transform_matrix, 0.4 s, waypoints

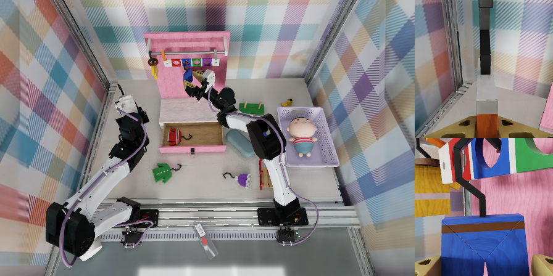R 513 71 283, 51 79 34, 84 -55 0, 54. L 353 294 312, 91 40 -8, 40 -91 1, 10. Camera -161 1 954, 50 0 -87, -1 -100 -1
right matrix: -0.191 0.837 0.514 0.513 -0.287 -0.548 0.786 0.071 0.939 0.003 0.344 0.283; gripper: 0.054
left matrix: 0.067 0.404 0.912 0.353 0.038 -0.915 0.403 0.294 0.997 0.008 -0.077 0.312; gripper: 0.010

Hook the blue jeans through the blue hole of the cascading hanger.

right matrix: -0.193 0.830 0.523 0.524 -0.283 -0.558 0.780 0.063 0.940 0.003 0.342 0.278; gripper: 0.014
left matrix: 0.068 0.404 0.912 0.353 0.038 -0.915 0.403 0.294 0.997 0.008 -0.077 0.312; gripper: 0.000
